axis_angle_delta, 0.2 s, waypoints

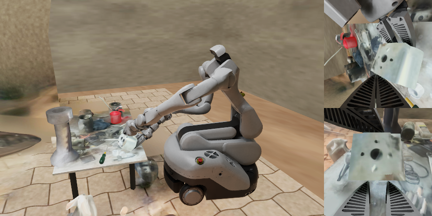R 568 -38 17, 75 31 -58, 38 -92 0, 41. L 616 -16 134, 41 -72 -56, -8 58 -81, 0. Base. Camera 531 1506 863, -11 -93 -34, -99 11 0

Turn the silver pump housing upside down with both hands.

right position: 0.2 0.0 0.2; rotation: 0.41 -0.80 -0.43 0.7; gripper: 4.2
left position: 0.2 0.4 0.0; rotation: 0.52 -0.66 -0.55 0.6
base: 0.0 0.0 0.0
